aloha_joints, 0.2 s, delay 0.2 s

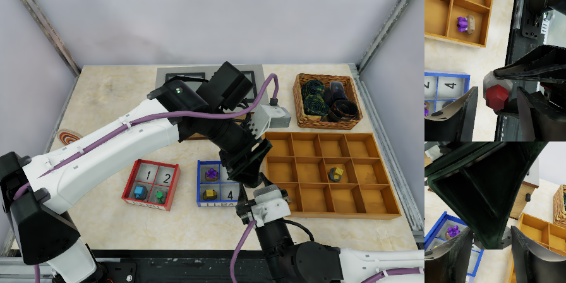R joints 87 63 17 58 70 -25, 185 -80 214, 96 27 5, 26 -94 22, 42. L joints -49 106 101 -54 38 10, 199 -81 216, -22 -71 -67, -89 -15 44, 46. Camera -5 -5 709, 50 2 -87, 0 -100 -2
[-0.856, 1.858, 1.766, -0.941, 0.668, 0.173, 0.52, 1.510, 1.093, 0.293, 1.005, 1.217, -0.432, 0.48]

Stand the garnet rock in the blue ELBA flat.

[-0.858, 1.853, 1.752, -0.926, 0.668, 0.166, 0.28, 1.510, 1.093, 0.291, 1.001, 1.217, -0.431, 0.36]
